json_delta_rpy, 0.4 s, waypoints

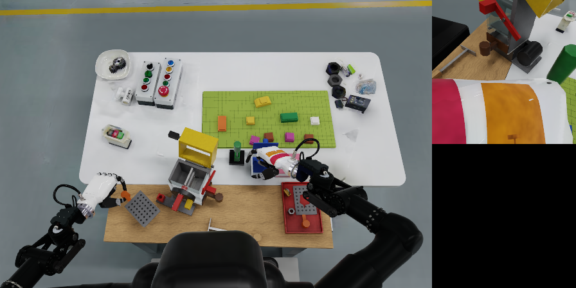R 413 -120 130, -26 82 -50, 93 35 9, 46, tips -72 106 182, -80 178 201, -69 120 145, -87 120 134, -108 124 127. L 332 298 90, -2 -67 -75, 100 3 -5, 23, tips -1 142 170, 5 190 183, 17 144 132, 32 153 122, 53 161 116. Camera 19 -29 1207, 41 2 -91, 2 -100 -2

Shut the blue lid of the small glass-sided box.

{"right": {"position": {"x": 19.4, "y": -16.5, "z": 10.5}, "rotation": {"roll": 0.0, "pitch": -1.1, "yaw": 0.8}, "grip": 0.56, "thumb": {"thumb_x": 0.1, "thumb_y": 0.6, "thumb_z": 0.0}, "index": {"index_x": 0.0, "index_y": -0.4, "index_z": 0.0}}, "left": {"position": {"x": 1.9, "y": -6.9, "z": 14.3}, "rotation": {"roll": -4.2, "pitch": 0.5, "yaw": -0.1}, "grip": 0.08, "thumb": {"thumb_x": 0.0, "thumb_y": -0.1, "thumb_z": 0.0}, "index": {"index_x": 0.0, "index_y": -0.2, "index_z": 0.0}, "ring": {"ring_x": -0.1, "ring_y": 0.0, "ring_z": -0.2}}}
